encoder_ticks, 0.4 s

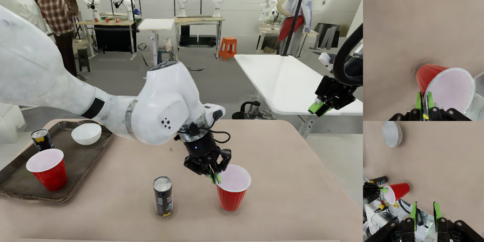R joints 11 -11 -29 -116 23 91 -29, 454 -447 251, -9 53 -84, 14 -83 -54, 30. L joints -33 6 -25 -124 -22 145 -30, 309 -133 115, -6 -39 -92, -16 -90 40, 8. Camera -90 -35 569, 83 0 -55, 0 -100 1
2178,1927,1721,732,2313,3084,1717,30,1674,2118,1760,642,1798,3700,1708,8

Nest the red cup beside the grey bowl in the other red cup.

2178,1927,1721,732,2313,3084,1717,30,1668,2101,1765,699,1872,3601,1631,8
